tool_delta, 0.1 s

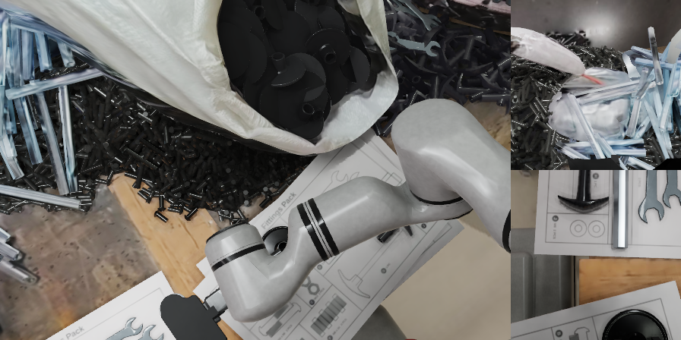R -12 890 63, 0 100 -1, -60 1 80, 33. L -439 748 128, -26 56 79, 95 0 32, 62. Camera 931, 0 96 27, 100 0 0

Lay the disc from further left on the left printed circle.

R500500489500500500501
